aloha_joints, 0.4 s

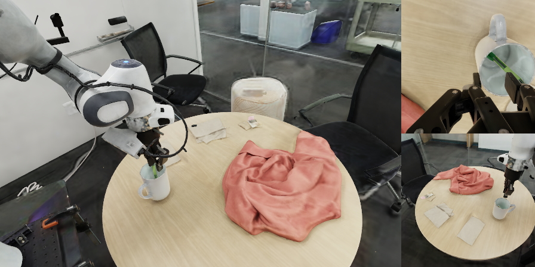R joints 2 10 1 -140 0 151 -18, 486 34 173, -1 1 -100, -34 94 1, 36. Camera 353 -537 722, 38 69 -62, 84 -54 -9
[0.043, 0.179, 0.018, -2.444, -0.001, 2.634, -0.307, 0.41]

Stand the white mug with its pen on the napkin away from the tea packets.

[0.037, 0.236, 0.012, -2.398, -0.013, 2.649, -0.328, 0.41]
